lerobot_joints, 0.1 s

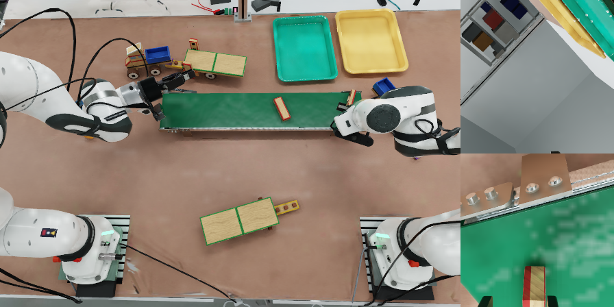R joints 22 -2 -6 -154 -90 161 -59, 438 -399 117, 49 -17 -86, 34 94 0, 38. L joints -2 14 -15 -141 -129 107 -61, 513 171 250, 42 -91 0, 64 29 -71, 43. Camera -22 4 1024, 31 4 -95, 1 -100 -4
{"right_j1.pos": 22.2, "right_j2.pos": -1.6, "right_j3.pos": -6.2, "right_j4.pos": -153.8, "right_j5.pos": -89.5, "right_j6.pos": 161.2, "right_j7.pos": -59.2, "right_grip.pos": 43, "left_j1.pos": -1.6, "left_j2.pos": 14.4, "left_j3.pos": -15.3, "left_j4.pos": -141.4, "left_j5.pos": -128.7, "left_j6.pos": 107.5, "left_j7.pos": -61.3, "left_grip.pos": 48}

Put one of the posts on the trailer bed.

{"right_j1.pos": 21.9, "right_j2.pos": 3.0, "right_j3.pos": -6.6, "right_j4.pos": -150.6, "right_j5.pos": -91.0, "right_j6.pos": 163.2, "right_j7.pos": -57.2, "right_grip.pos": 43, "left_j1.pos": -1.6, "left_j2.pos": 14.4, "left_j3.pos": -15.3, "left_j4.pos": -141.4, "left_j5.pos": -128.7, "left_j6.pos": 107.5, "left_j7.pos": -61.3, "left_grip.pos": 49}
